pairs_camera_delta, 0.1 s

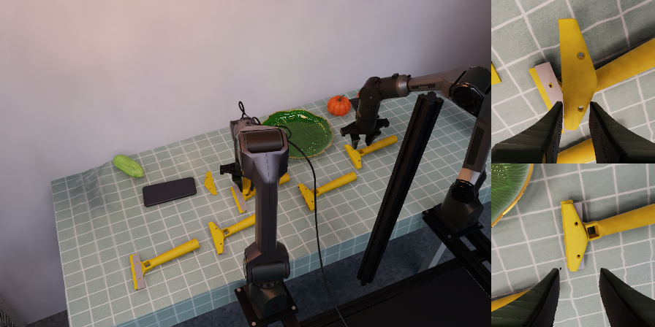R 356 -64 1360, 6 61 79, 97 -21 9, 36. L 3 66 1285, 3 70 72, 100 -1 -4, 23. Camera 1016, 0 -70 -71

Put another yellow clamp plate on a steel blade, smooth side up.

R: position x=+1 y=-1 z=-5 rotation rx=-0.7 ry=+0.1 rz=+0.2 | L: position x=+9 y=+3 z=-17 rotation rx=+1.0 ry=-3.5 rz=-5.0 grip=-5
